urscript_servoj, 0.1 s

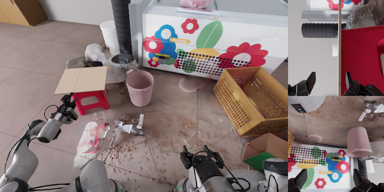R joints 94 -92 21 -156 -41 67 -105, 136 -191 539, 85 -1 -53, 0 100 -1, 89. L joints -68 -79 105 -112 122 203 55, 580 575 371, 98 -20 1, 1 -1 -100, 62. Camera -46 35 1117, 64 0 -77, -1 -100 0
servoj([1.6413, -1.5989, 0.3602, -2.7223, -0.7221, 1.1632, -1.8406]) # right
rq_move(0) # right
servoj([-1.1878, -1.3838, 1.8391, -1.9569, 2.1272, 3.5386, 0.9556]) # left
rq_move(77) # left

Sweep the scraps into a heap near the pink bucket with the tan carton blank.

servoj([-1.1582, -1.3461, 1.8284, -2.0012, 2.1272, 3.5416, 0.9416]) # left
